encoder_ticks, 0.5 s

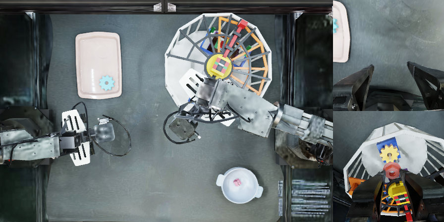R joints -20 6 -3 0 87 -66, 134 -107 219, 1 -2 -100, 68 73 -1, 23. L joints 4 -19 49 1 54 -10, 21 238 94, 2 -10 -99, -97 -23 0, 60. Camera 113 0 897, -3 -1 -100, 0 -100 1
1815,2115,2014,2044,3037,1294,23,2094,1836,2605,2060,2657,1930,60

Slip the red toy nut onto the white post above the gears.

1809,2117,2075,2047,2980,1292,13,2094,1836,2605,2060,2657,1930,60
